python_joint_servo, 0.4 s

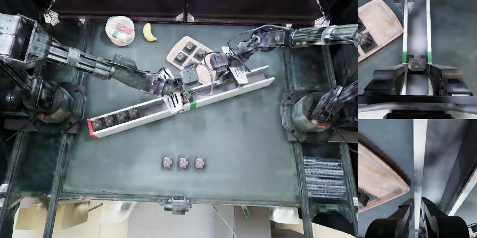R joints -33 0 41 42 37 -86, 117 -129 61, -18 46 -87, -93 -36 0, 8. L joints 1 13 24 29 23 -44, 43 -8 76, 20 -52 -83, -94 -34 -1, 32. Camera -270 -1 813, 30 2 -96, 4 -100 -1
right.servo_j([-0.584, 0.006, 0.721, 0.740, 0.640, -1.507])
right.gripper.move(0.008)
left.servo_j([0.012, 0.228, 0.419, 0.514, 0.405, -0.773])
left.gripper.move(0.032)

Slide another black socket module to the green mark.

right.gripper.move(0.026)
left.servo_j([0.032, 0.265, 0.345, 0.465, 0.422, -0.714])
left.gripper.move(0.050)
